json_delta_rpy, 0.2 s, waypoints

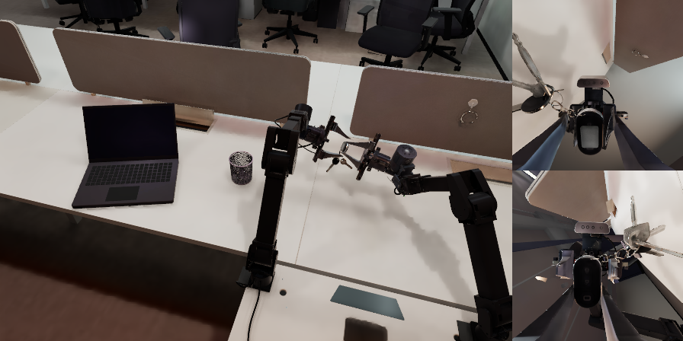R 456 126 182, 20 97 12, -54 21 -82, 35. L 481 139 168, 16 -92 -35, 54 -21 81, 62. Camera -523 171 939, 71 20 -68, 27 -96 0

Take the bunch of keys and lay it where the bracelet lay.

{"right": {"grip": 0.00}, "left": {"position": {"x": 0.9, "y": -0.1, "z": -0.1}, "rotation": {"roll": 0.6, "pitch": -0.5, "yaw": 0.5}, "grip": 0.23}}
